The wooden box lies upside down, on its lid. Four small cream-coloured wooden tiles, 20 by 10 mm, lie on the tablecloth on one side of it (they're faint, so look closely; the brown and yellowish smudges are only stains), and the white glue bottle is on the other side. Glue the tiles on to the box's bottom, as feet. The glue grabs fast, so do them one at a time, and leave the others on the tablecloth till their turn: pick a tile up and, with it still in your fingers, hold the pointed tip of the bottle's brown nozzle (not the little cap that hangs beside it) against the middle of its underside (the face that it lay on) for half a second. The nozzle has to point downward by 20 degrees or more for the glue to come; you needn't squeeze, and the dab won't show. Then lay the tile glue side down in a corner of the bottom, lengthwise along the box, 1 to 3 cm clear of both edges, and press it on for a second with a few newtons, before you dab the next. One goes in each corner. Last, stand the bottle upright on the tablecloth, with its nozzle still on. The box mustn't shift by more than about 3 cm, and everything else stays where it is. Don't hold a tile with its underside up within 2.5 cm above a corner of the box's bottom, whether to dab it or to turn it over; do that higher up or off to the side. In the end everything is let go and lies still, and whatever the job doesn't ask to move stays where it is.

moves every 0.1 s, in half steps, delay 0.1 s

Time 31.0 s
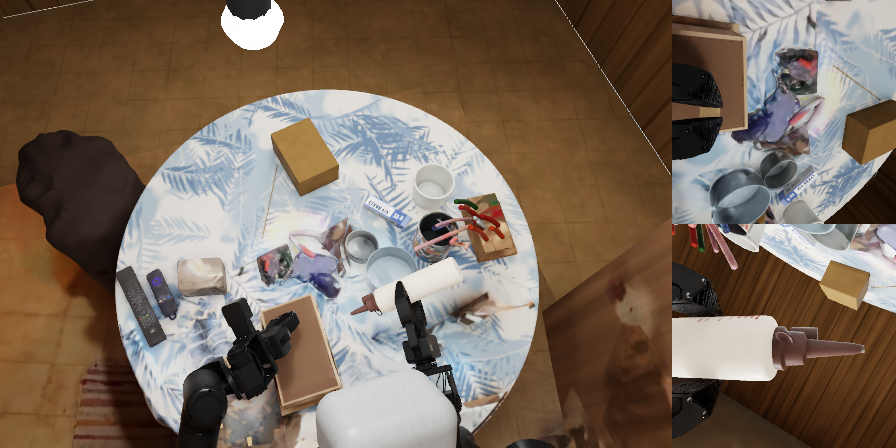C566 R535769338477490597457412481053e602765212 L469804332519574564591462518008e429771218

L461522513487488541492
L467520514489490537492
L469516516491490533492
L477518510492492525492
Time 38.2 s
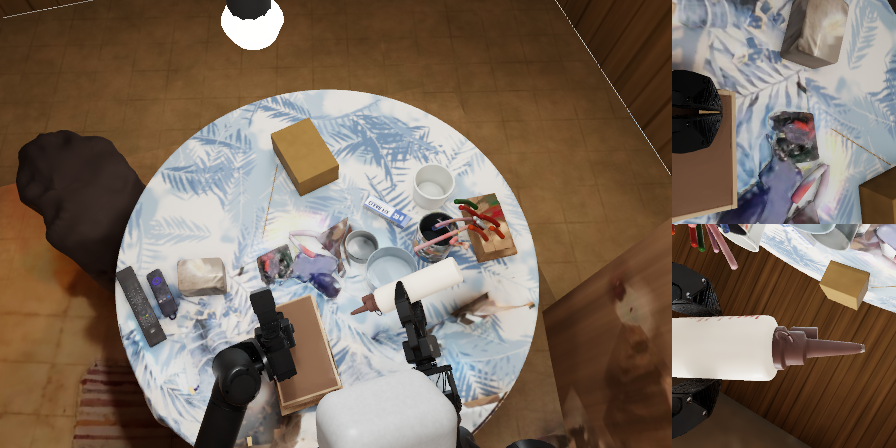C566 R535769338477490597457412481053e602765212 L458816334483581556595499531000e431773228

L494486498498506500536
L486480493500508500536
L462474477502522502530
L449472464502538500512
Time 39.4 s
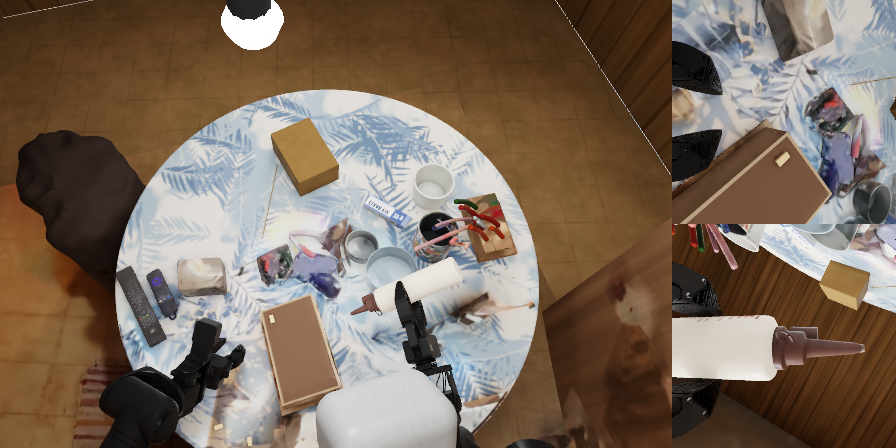C566 R535769338477490597457412481053e602765212 L436814314525581553591498459035e391736208

L438528447498538504500
L430538439500550500500
L404562421498550504500
L412568423498544504500
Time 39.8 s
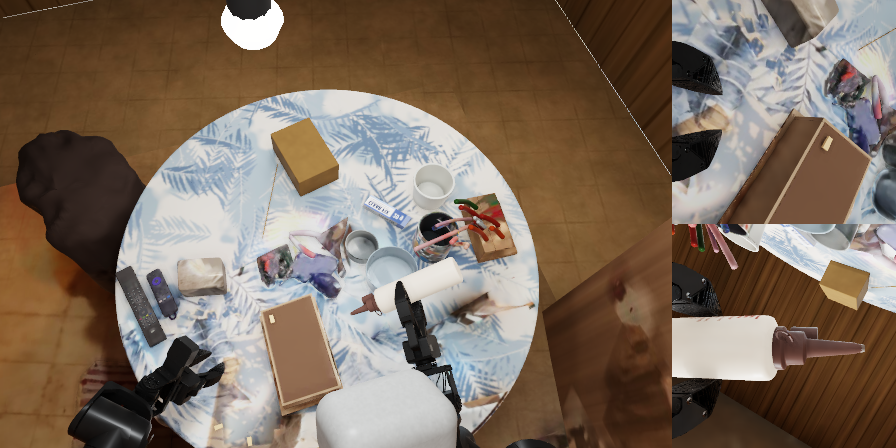C566 R535769338477490597457412481053e602765212 L423821303540581543573500432035e387724204

L415570429498540504500
L440564449496528502500
L456558467496518502500e496518526
L481540489500510500500e501522518
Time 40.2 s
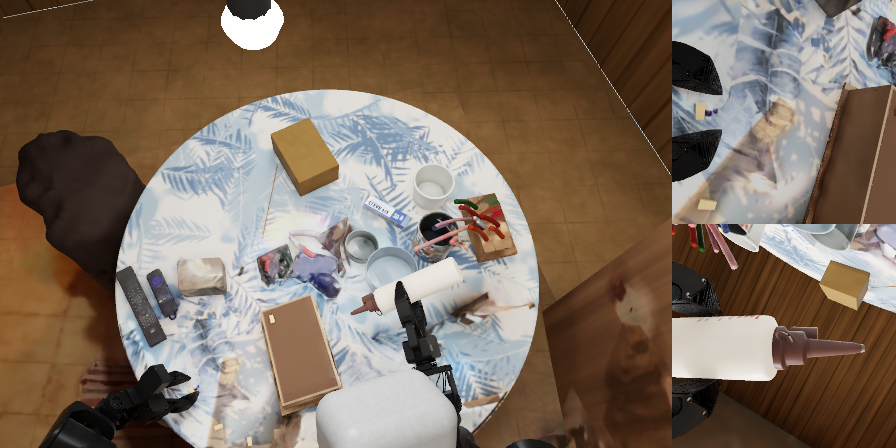C566 R535769338477490597457412481053e602765212 L411832293547582533558500418035e386721205

L492530497
L500514502
L502504504
L502498506
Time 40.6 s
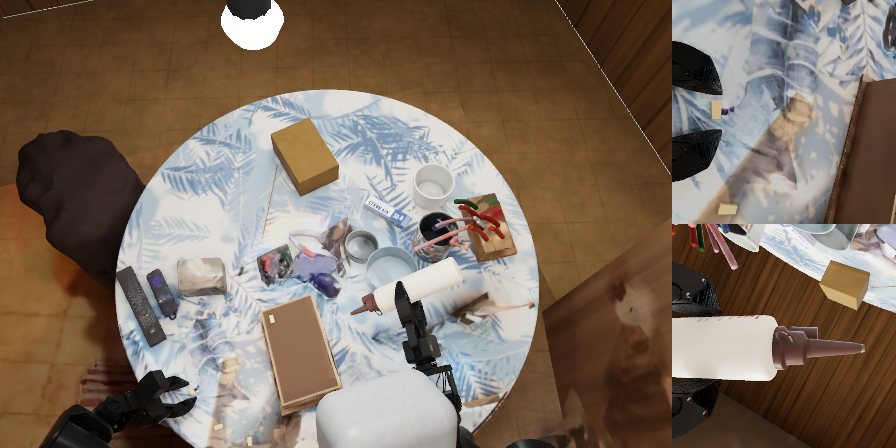C566 R535769338477490597457412481053e602765212 L409838291548582532556499417035e386724208

L502496506
L502496506
L502496506
L502498504
L502498504
hold
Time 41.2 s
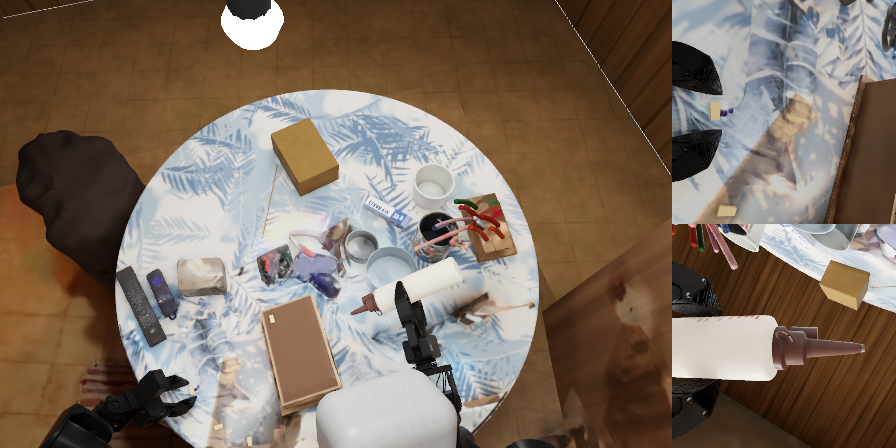C566 R535769338477490597457412481053e602765212 L409837291548582532556500417035e386724208

hold
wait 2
L502502500
L502504500500498500500
L502508500500496500500
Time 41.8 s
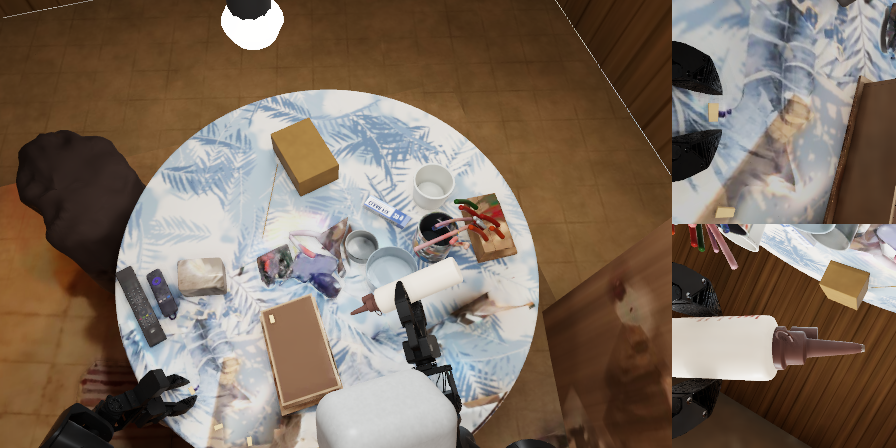C566 R535769338477490597457412481053e602765212 L409837292548582532556500417035e386724208

L502508500500494500500
L502506498498496500495
L502502498498498498494
L502502500500498498495
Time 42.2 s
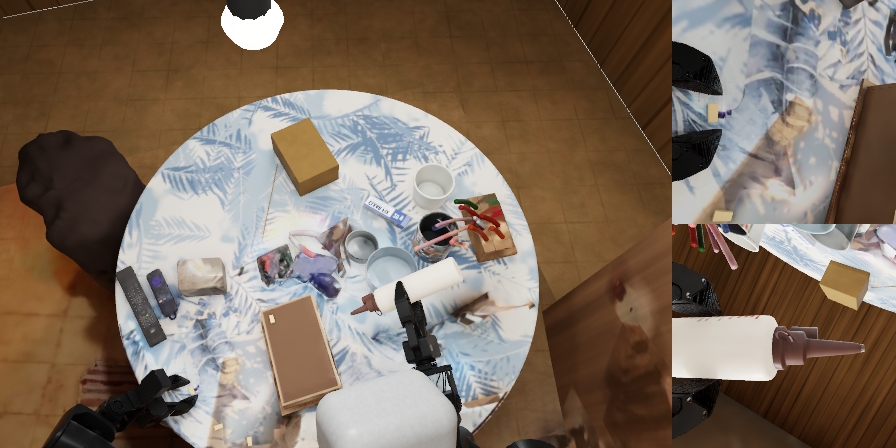C566 R535769338477490597457412481053e602765212 L409838292547582533558500418032e386725208

L500502498
hold
hold
hold
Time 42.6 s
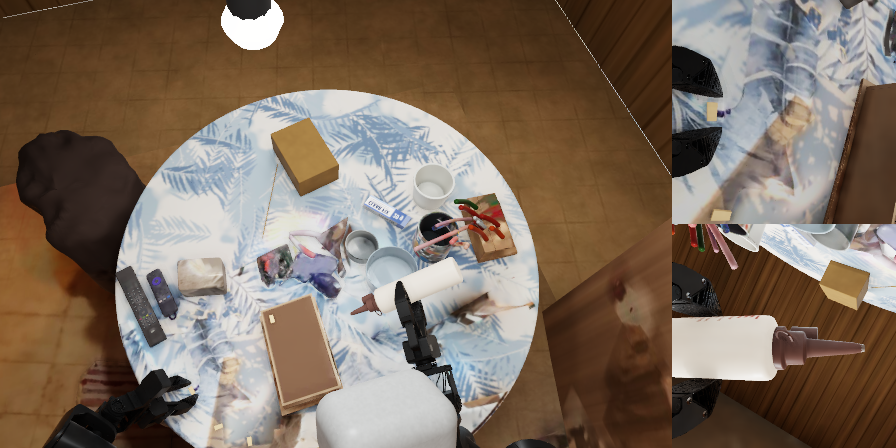C566 R535769338477490597457412481053e602765212 L410839292547582533558500419030e386725208

L498500500500500500470
L498500500500500500470
L498500500500500500479
L500500500500500500482
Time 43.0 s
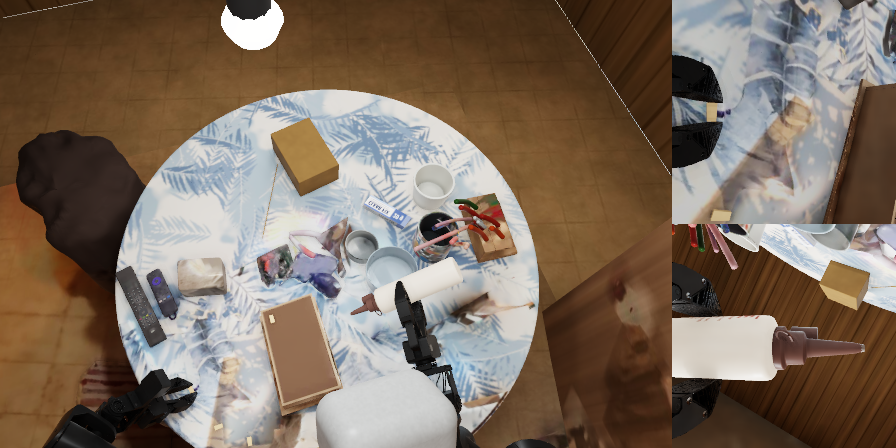C566 R535769338477490597457412481053e602765212 L409838292547582534558500419018e386725207

L500500500500500500482
L500500500500500500482
L500488500
L502474500
L535456511497496490490
L565448519494492479490
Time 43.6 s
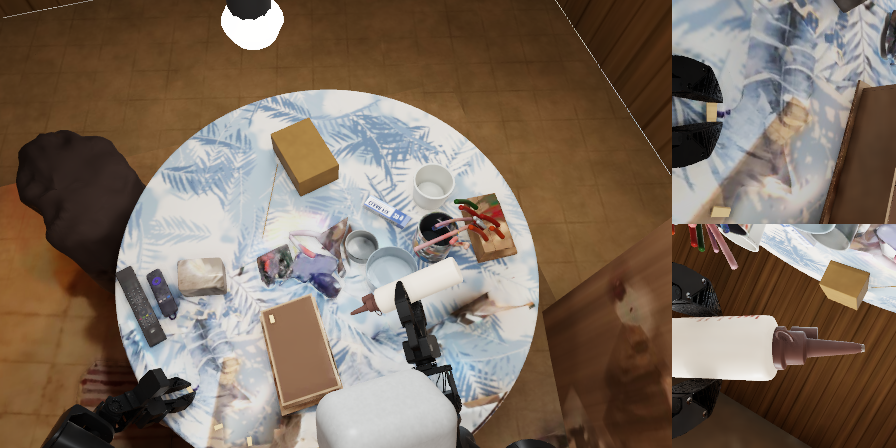C566 R535769338477490597457412481053e602765212 L411834292548581533560497420018e386724207

L594442531492488469490
L610442534491486465490
L619440539491486461490
L620442537489486461490e514538507
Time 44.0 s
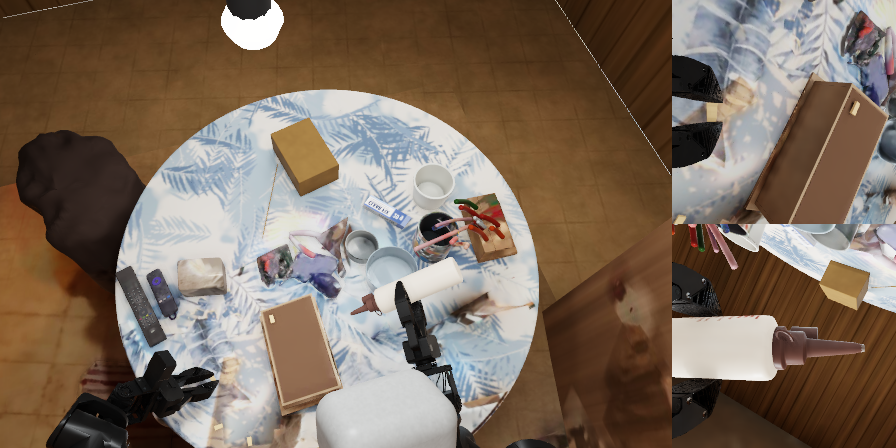C566 R535769338477490597457412481053e602765212 L432823299563570534565476428018e387726207

L614444537489484461490e518548505
L615440539491482459490
L606446536489484459490
L602448532489484459490
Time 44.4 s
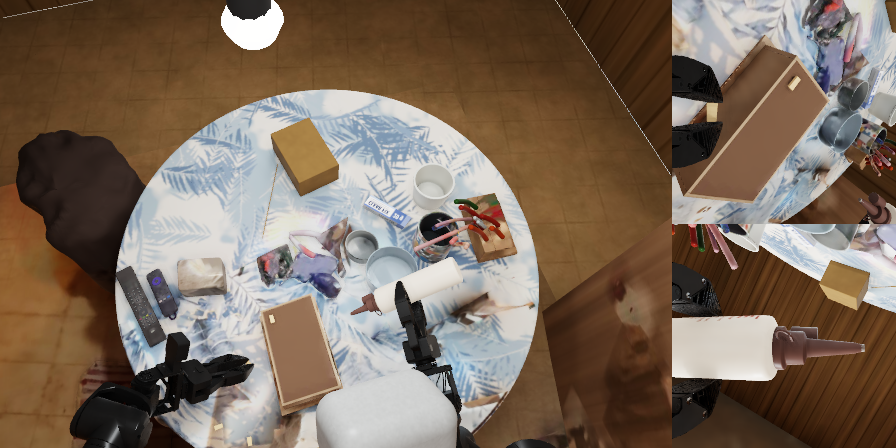C566 R535769338477490597457412481053e602765212 L454811305577553537563451439018e390734208

L596452531489482459490
L594452529489484459490
L588454529489484459490
L584454528489482459490e559570492
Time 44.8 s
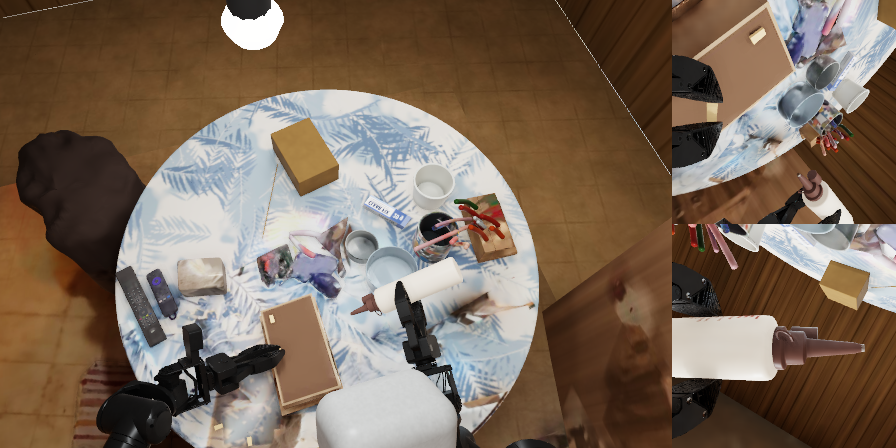C566 R535769338477490597457412481053e602765212 L472801311584532543552429452018e397745209

L584458526487482461490e567570489
L586454529487482459490
L584450528489482459490
L584454524487482459490
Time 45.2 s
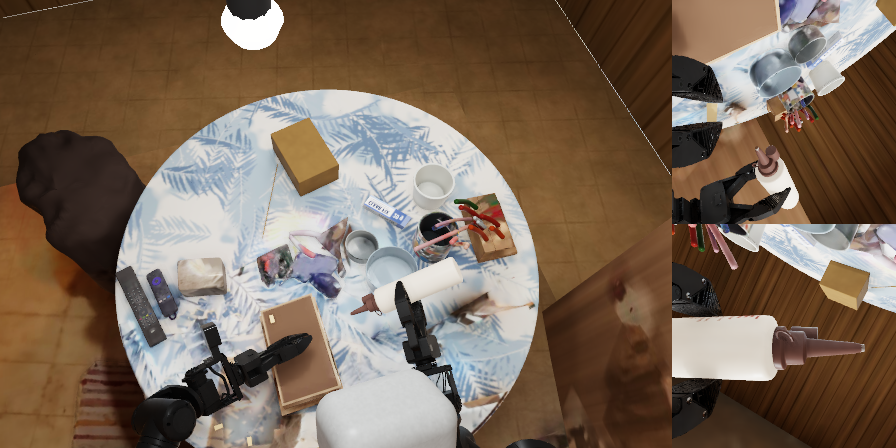C566 R535769338477490597457412481053e602765212 L488793317584513552535413465018e409757207

L577460522489484463490
L569464521490488467490
L545476515494492477490
L529484510497494486490e541518493
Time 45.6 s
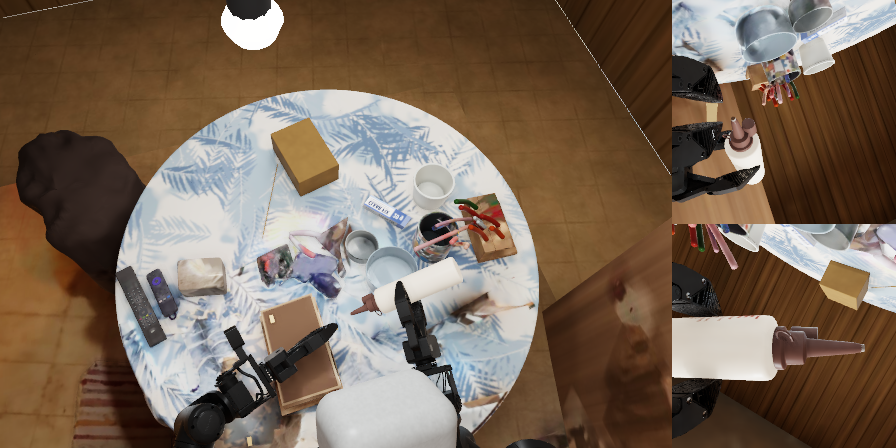C566 R535769338477490597457412481053e602765212 L501786321580498559517405474018e421764206

L512494505498496494490e525510494
L504498502
hold
hold
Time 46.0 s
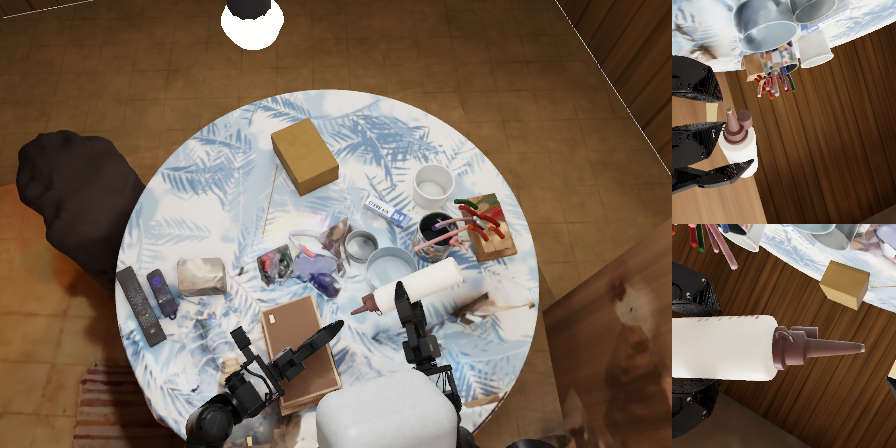C566 R535769338477490597457412481053e602765212 L502785322579496561515404475018e425766206

hold
L505500510
L510500521
L514498525
L516498525
L517498517
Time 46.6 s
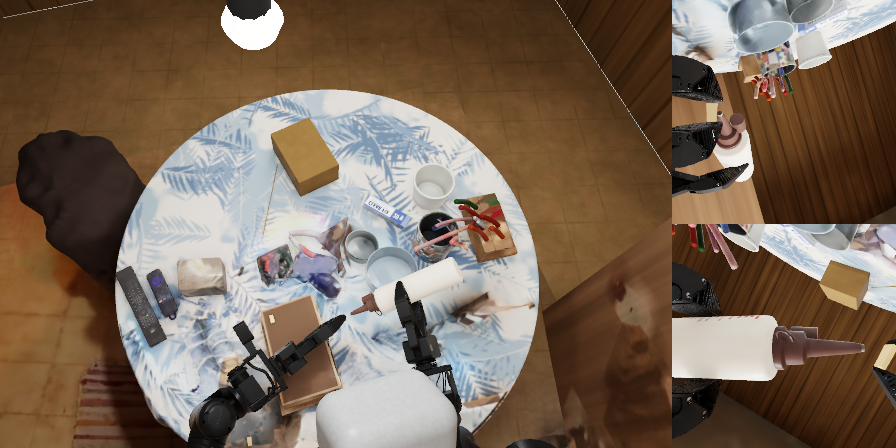C566 R535769338477490597457412481053e602765212 L504785326579497561515404475019e426768208

L516498507
L512500501
L508500503
L506500500
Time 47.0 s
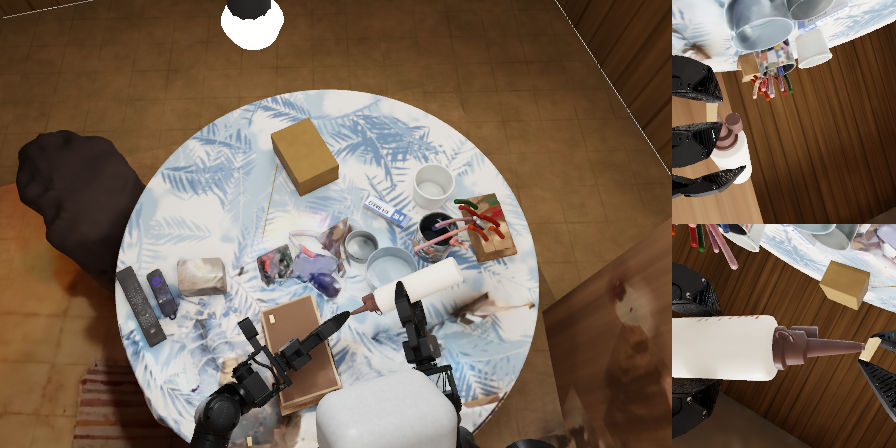C566 R535769338477490597457412481053e602765212 L506785327579497561515404475019e427769210

L504500500
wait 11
L492498497502502502490
L484498497504506506490
L479508486509512517490
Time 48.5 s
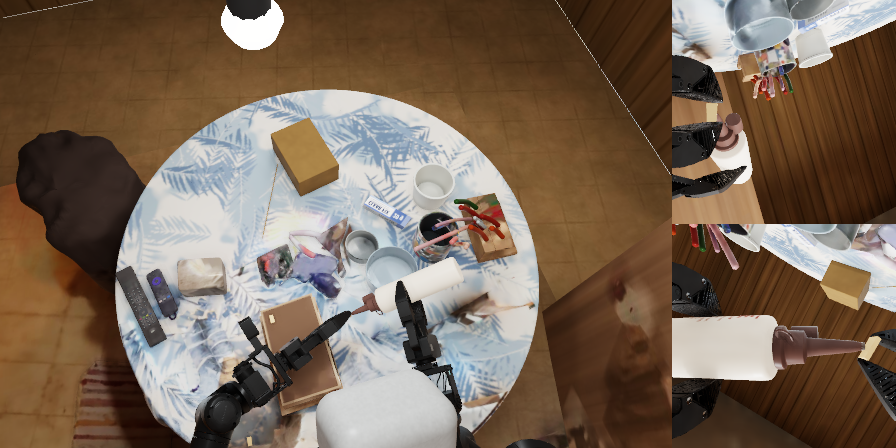C566 R535770338477490597457412481053e602765212 L506785326580497559516405474019e425768211

R504498502 L478516478514516525490
R506496502 L476530470516518533490
R506496502 L477534464517520537490
R506496502 L479534462519522538490
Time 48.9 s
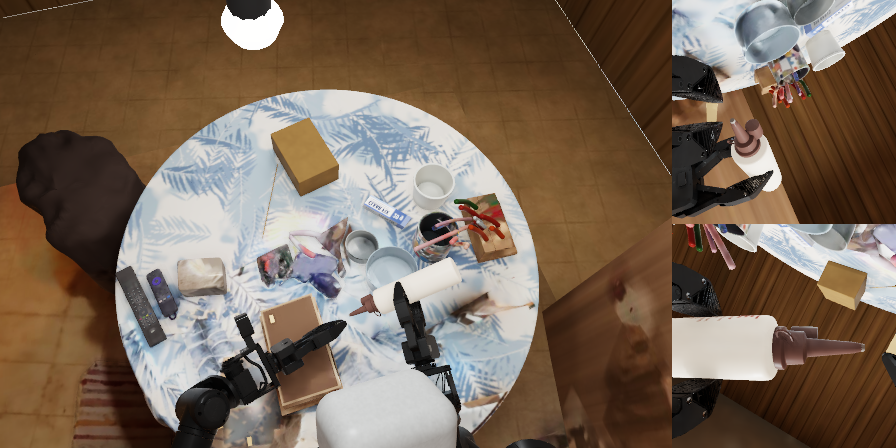C566 R534770338477490597457412481053e602765212 L503790320587509549531413461019e417764213

R504498502 L483534461519524538490
L485532465517524537490
L486526469517524537490
L486524473519524536490
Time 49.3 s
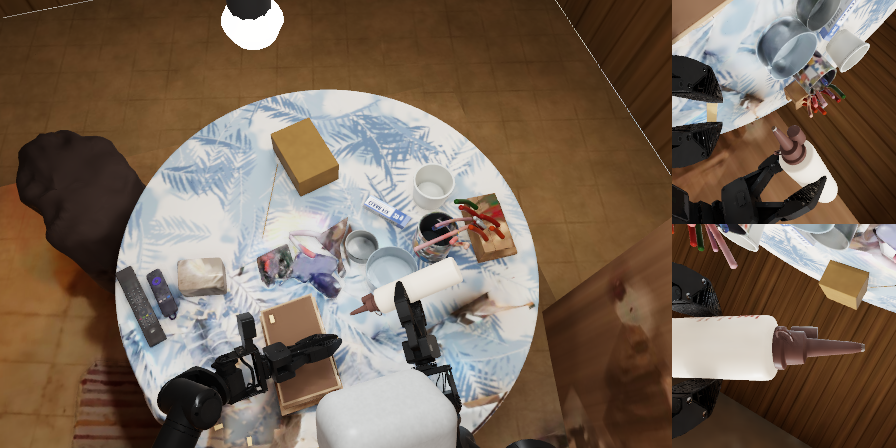C566 R535769338477490597457412481053e602765212 L501797313589527536544429445019e408759216

L488524475519524536490
L488522477519524538490
L488520477519524538490
L488522477519524538490e476478524
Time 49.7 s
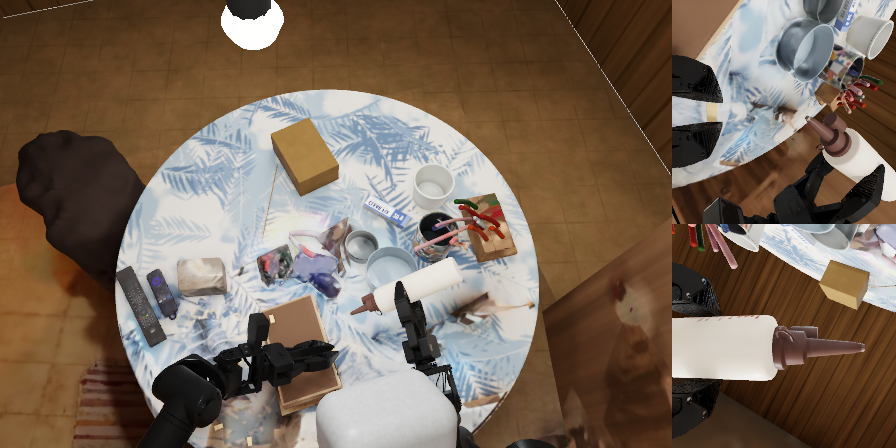C566 R535769338477490597457412481053e602765212 L499802308586543527548447430019e402754221

L488522477519524536490e480482525
L490520479519524536490
L490520477519524536490
L490520477519524536490
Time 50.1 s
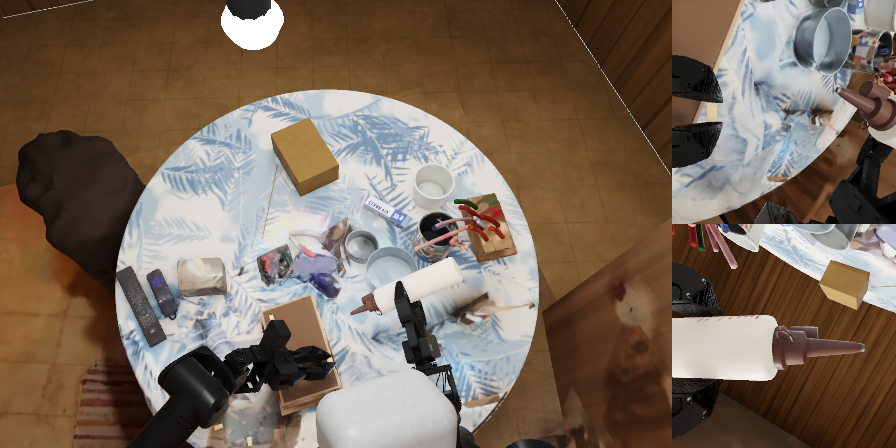C566 R535769338477490597457412481053e602765212 L497807303577561520546469417019e398750226

L490520475519524536490
L490520479517522535490
L492518479518522533490
L495516486514518523490
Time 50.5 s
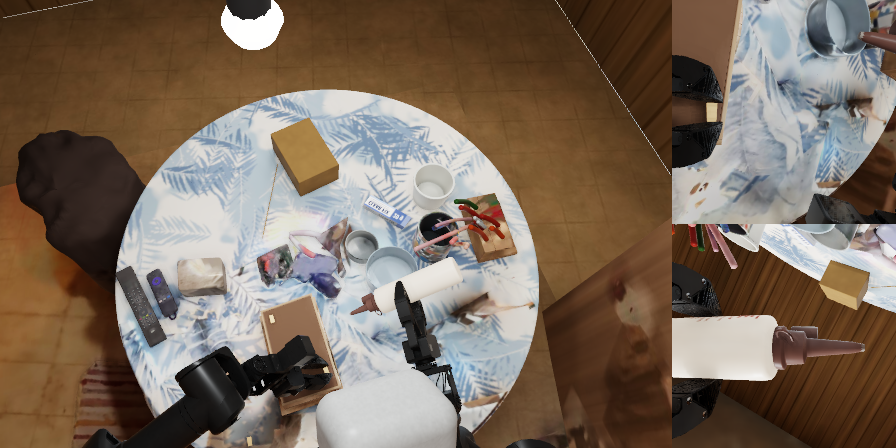C566 R535769338477490597457412481053e602765212 L495812298562577517537491408019e396748233

L497516488509512517490
L492520493503506510490
L498516500
L496512504
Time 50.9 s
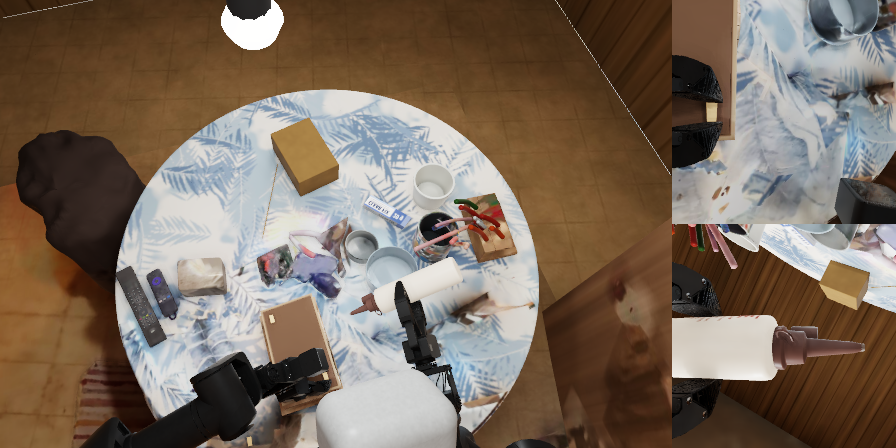C566 R535769338477490597457412481053e602765212 L495816295555582517530499405019e396748237

L494506504
L496502504502500500514
L494500504502500500512
L492498503500498502510
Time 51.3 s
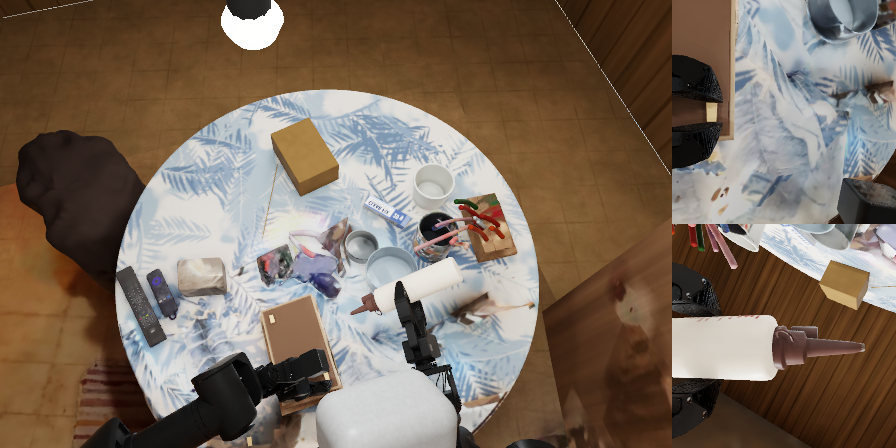C566 R535769338477490597457412481053e602765212 L495817296556581517529500404026e396748237

L492494503
L500490504
L502488506
L502492506
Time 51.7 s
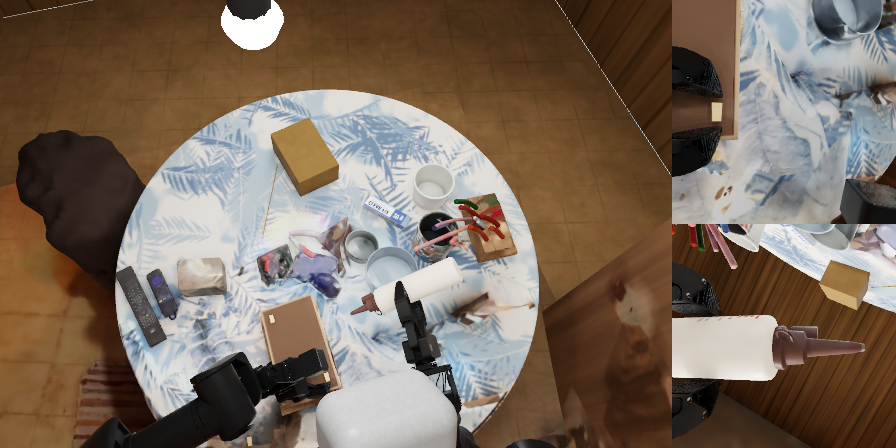C566 R535769338477490597457412481053e602765212 L494816295555582516530499405029e396748237

L500494506
L500496504
L500496504
L500498504
L500498504
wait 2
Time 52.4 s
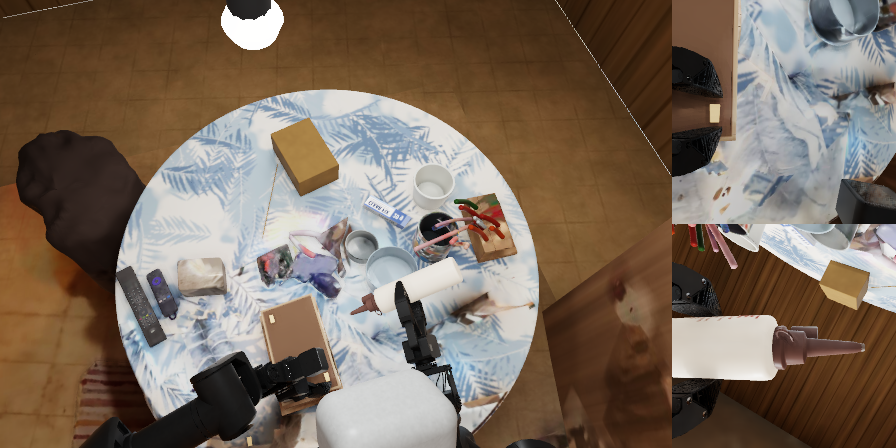C566 R535769338477490597457412481053e602765212 L494815296555582517530499405029e396748238

hold
hold
hold
L498500500500500500471
L498500500500500500471
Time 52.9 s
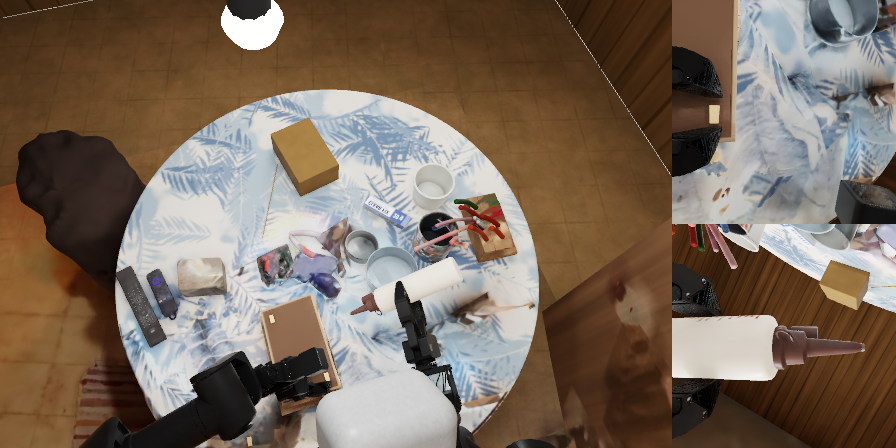C566 R535769338477490597457412481053e602765212 L494815296555582517530500405025e396748237

L498500498500500500479
hold
hold
hold
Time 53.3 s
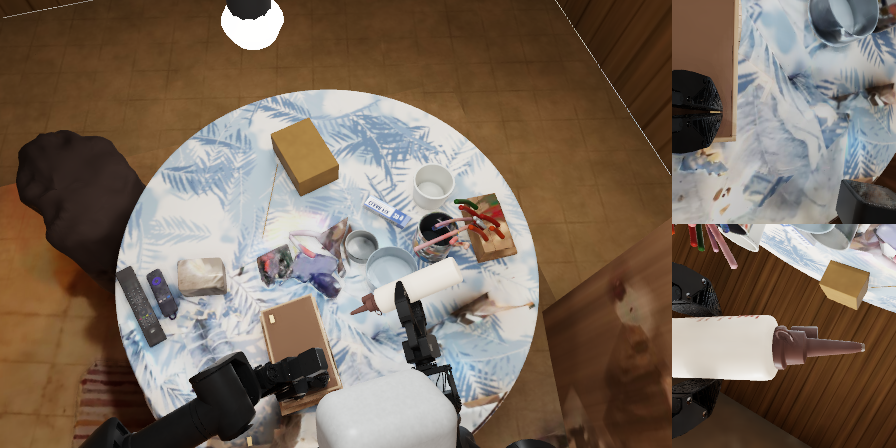C566 R535769338477490597457412481053e602765212 L494815296555582517530500405000e396748237

hold
L502502500
L502504500
L504506500
L504508500
L504508500
L504506500
L502506500
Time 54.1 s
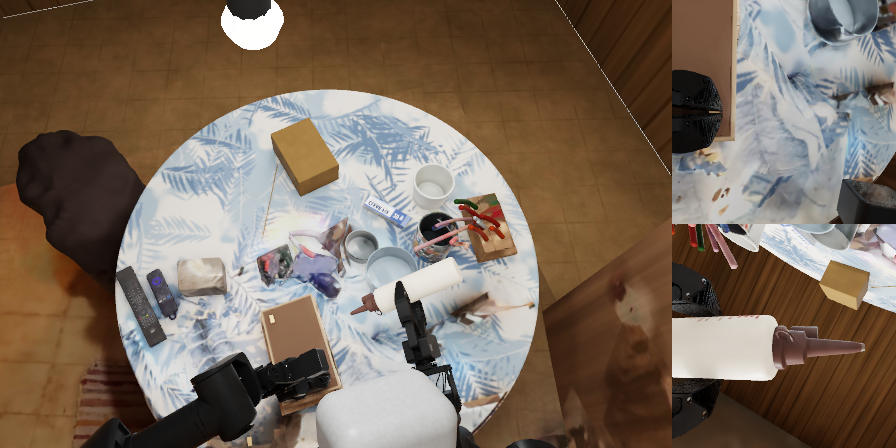C566 R535769338477490597457412481053e602765212 L495816296555581517530500405000e396748237

L500506498
L500506498
L500506500
L500506500
L498506498
L498506498
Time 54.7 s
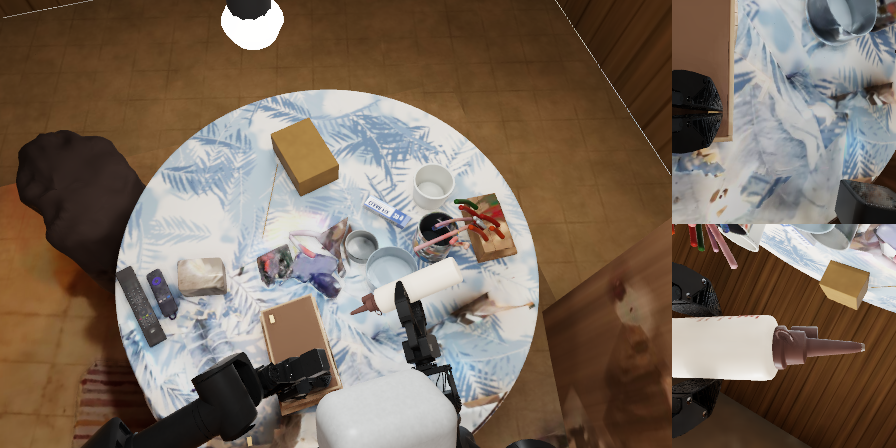C566 R535769338477490597457412481053e602765212 L495816296555581518530500405000e396748237

L498504498
L498504498
L498506498
L498504498
L498504498
L496504498
L498498500
L500494502
L492486495500500502536
L485478489500502500536
L458470471500502500530
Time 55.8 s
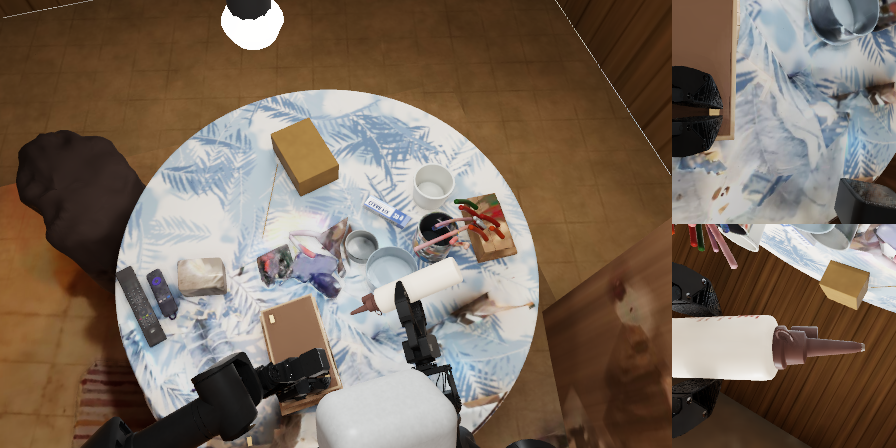C566 R535769338477490597457412481053e602765212 L494814295555582517530499405024e394744236

L435468455502502500512
L408476437502504502500
L393486426500506502500
L382502419500508504500
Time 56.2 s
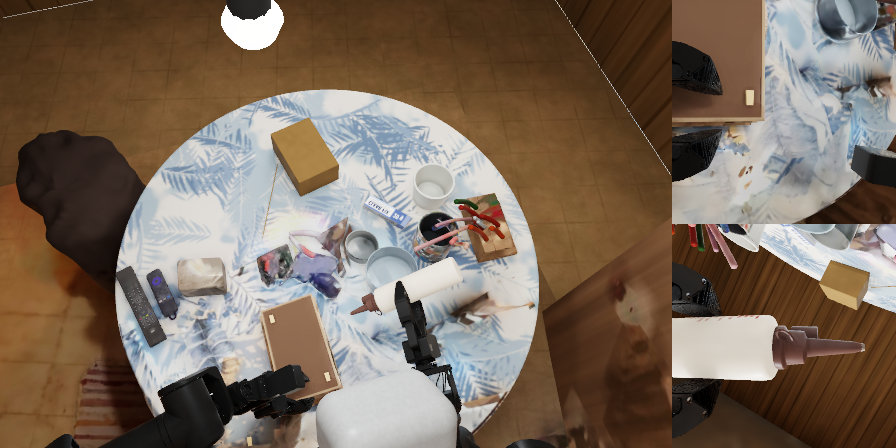C566 R535769338477490597457412481053e602765212 L482809286557580517529500404035e385724231

L376516412497510508500e512250609
L371546402493508508500e523354568
L373572406493506508500e510452521
L405592425496504504500
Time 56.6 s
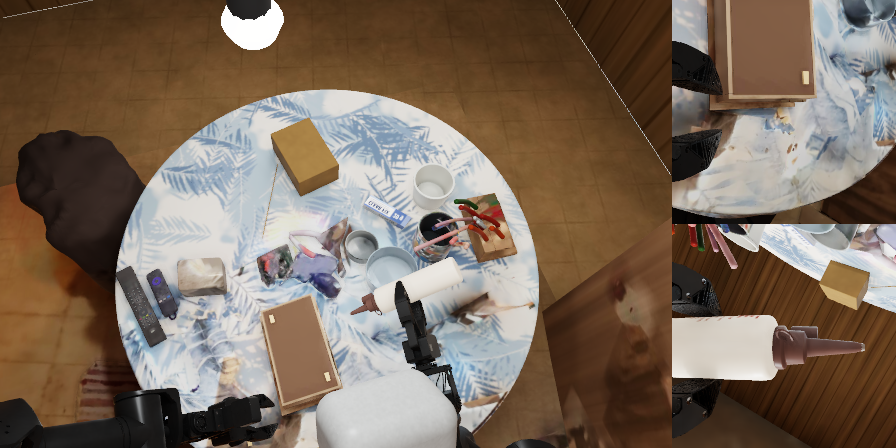C566 R535769338477490597457412481053e602765212 L458815269557581514522501403035e381689242

L432600445496504502500
L463588465
L479572482
L494548498
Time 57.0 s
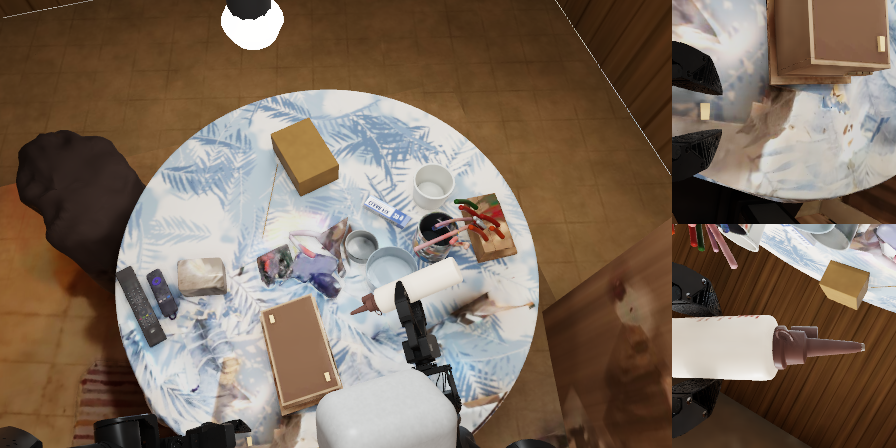C566 R535769338477490597457412481053e602765212 L448833261556582511520499402035e380699237

L500534502
L504516504
L504504504
L502500502
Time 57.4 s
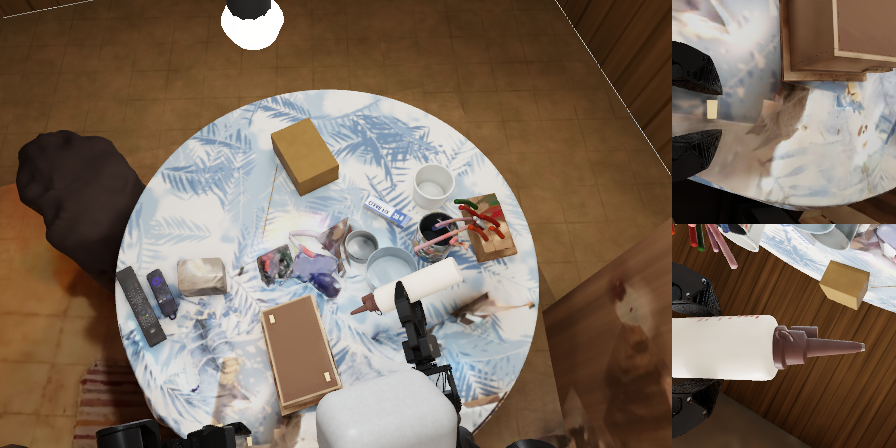C566 R535769338477490597457412481053e602765212 L448837261556582511521499402035e379706233

L502498502
L504498502
L504498502
L504498502
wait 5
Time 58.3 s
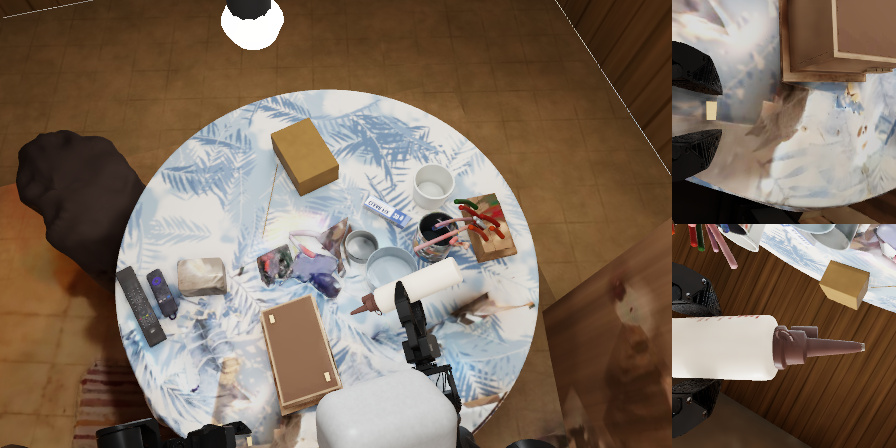C566 R535769338477490597457412481053e602765212 L448837261556582512521500402035e379706232

L500502500
L500506502500498500500
L498508504500496500500
L494510504500494502500
L494508502500496502495
L498504500500498500495
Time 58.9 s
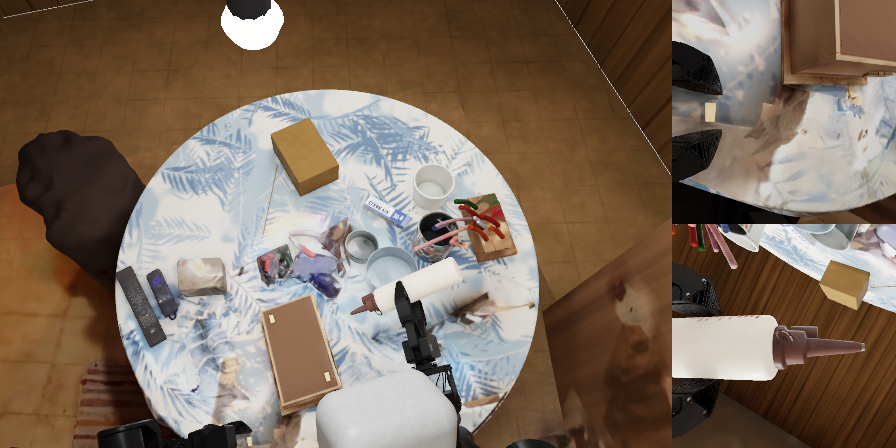C566 R535769338477490597457412481053e602765212 L448838262556582513523500403034e379707232

hold
L496502498
L496502498
L496502498
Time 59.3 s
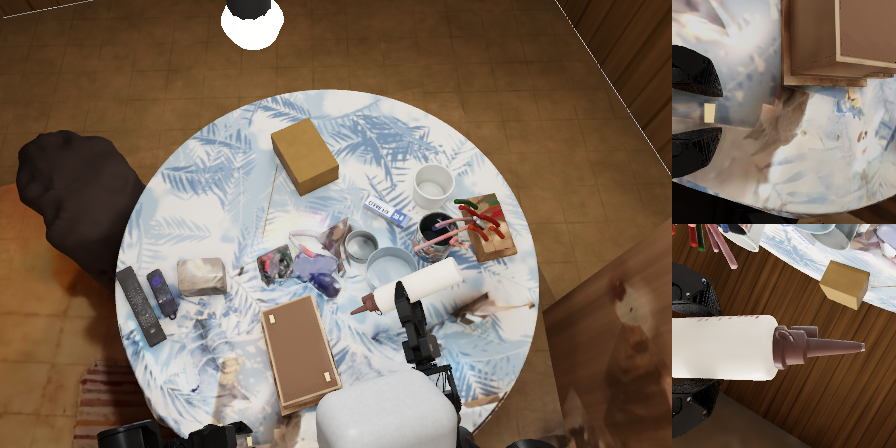C566 R535769338477490597457412481053e602765212 L448838262556581513523500403031e379707231

L496502498
L498502498500500502469
L498500500500500500469
L500500500500500500478
L498500500500500500482
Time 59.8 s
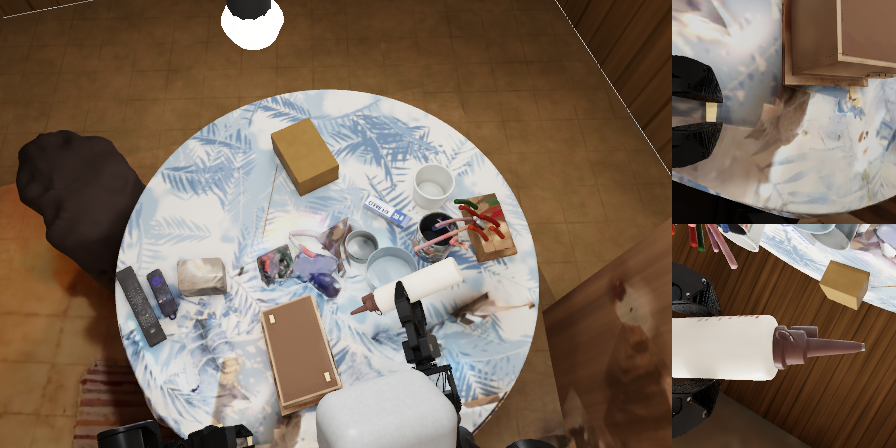C566 R535769338477490597457412481053e602765212 L448839262556582514524500403019e379707232

L500500498500500500482
L500500498500500500482
L500486500
L502474500
L519450519495496492490
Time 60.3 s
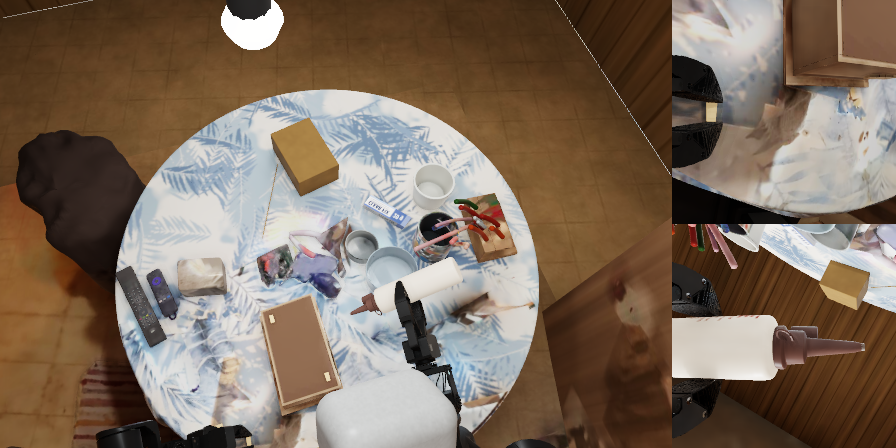C566 R535769338477490597457412481053e602765212 L448836262556582514524500403019e379705233

L535432535489488481490
L551418562488482473490
L561414571486480469490
L566414577486478467490
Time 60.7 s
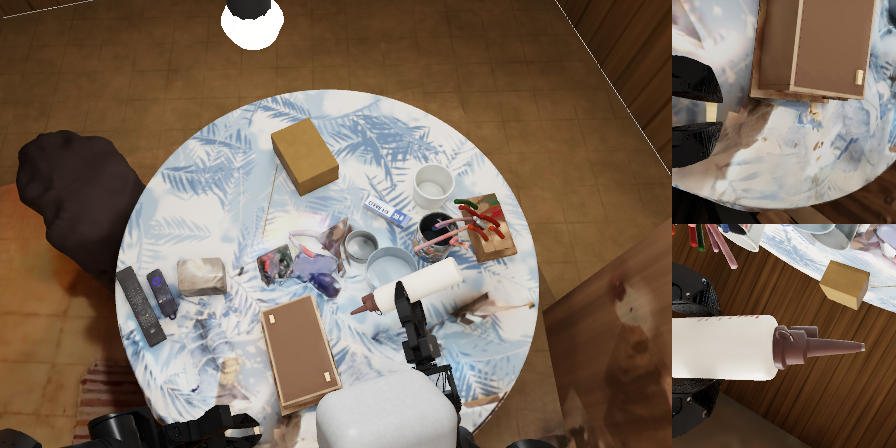C566 R535769338477490597457412481053e602765212 L457822270568572513534484408019e380699237

L565416575484476467490
L563424573485476465490
L561430571487478465490
L557440566487476465490
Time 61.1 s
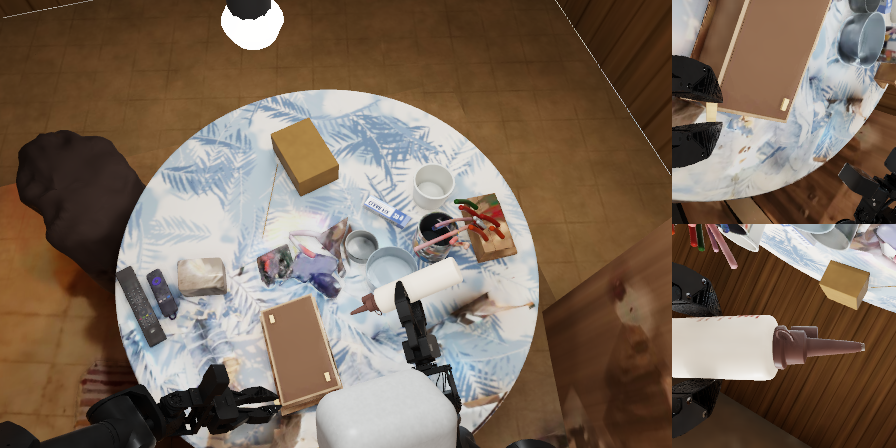C566 R535769338477490597457412481053e602765212 L470806283581556517543462418019e380701236

L555444566485476465490
L553454562483476465490
L549458564485474465490
L546466560485474465490
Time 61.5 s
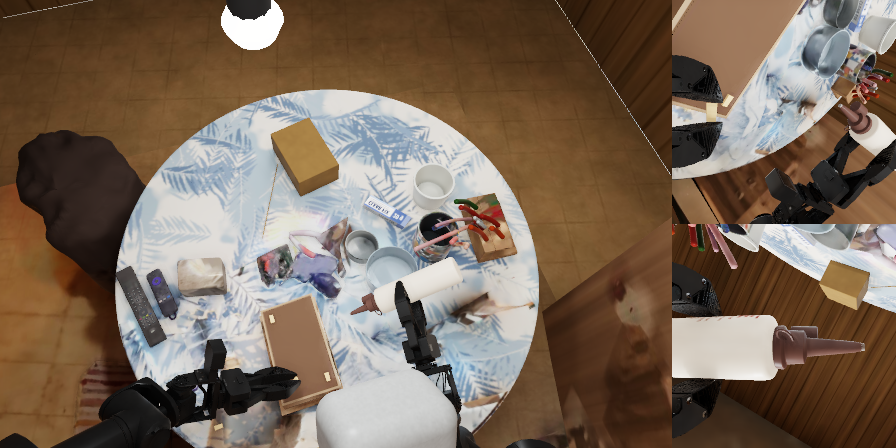C566 R535769338477490597457412481053e602765212 L480797295589538526545441433019e381714230

L544472555485476465490
L544474555485474465490
L544474555485474465490
L544476553482474467490
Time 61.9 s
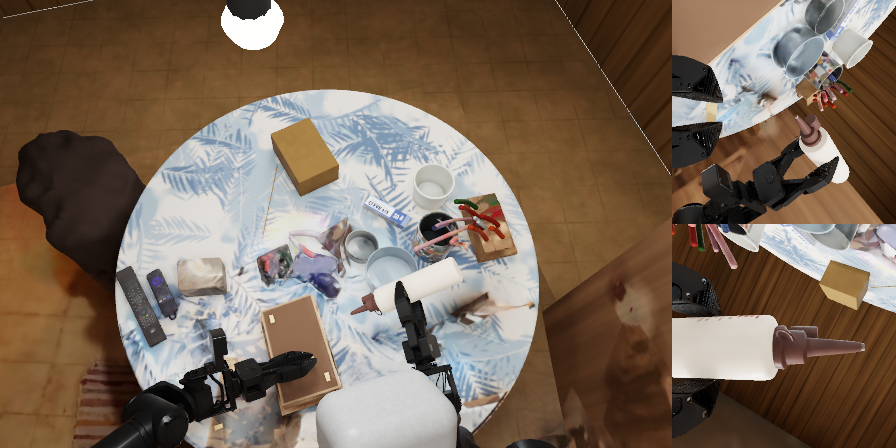C566 R535769338477490597457412481053e602765212 L489792305590520538538423448019e386730225

L542478553482474467490e546584473
L542476551483476465490e552584474
L540476553483474465490
L536478549484476469490
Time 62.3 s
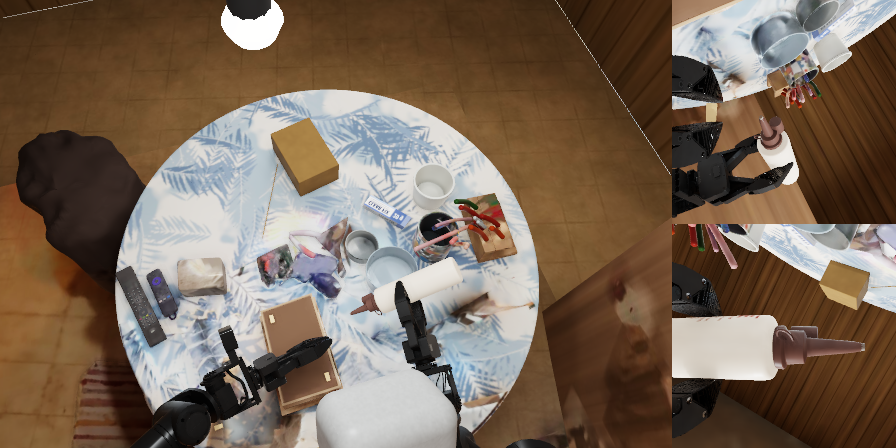C566 R535769338477490597457412481053e602765212 L497788315585505552526410466019e394745220

L535480541486480471490
L524488530491486481490
L514492521495492488490
L505494512498496494490
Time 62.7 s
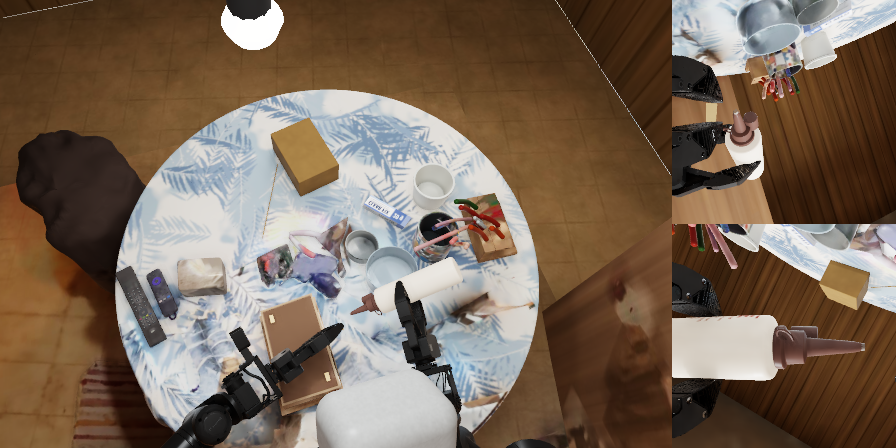C566 R535769338477490597457412481053e602765212 L502785321580497560515404475018e401753218

L502496506
hold
L500498504
L500498504
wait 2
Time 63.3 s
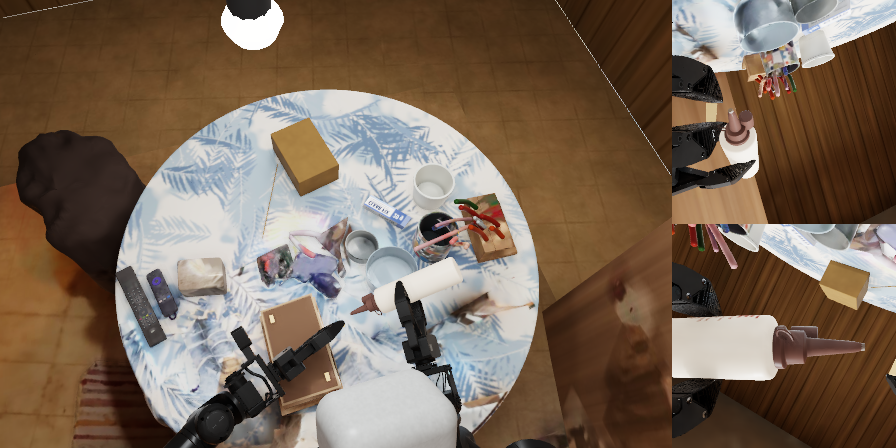C566 R535769338477490597457412481053e602765212 L503785321580496560515404475018e402754219

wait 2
L503498512
L506498523
L510498529
L514498529
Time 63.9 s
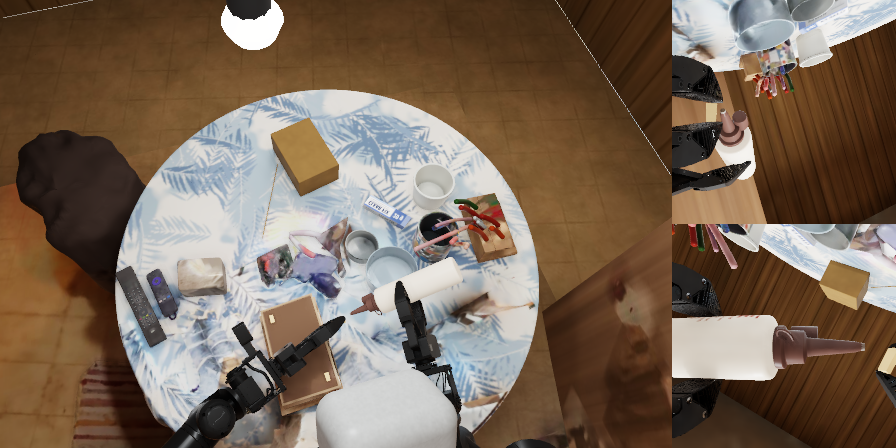C566 R535769338477490597457412481053e602765212 L504785325580496561515404475018e403756221

L513498519
L511500509
L510502501
L508502499
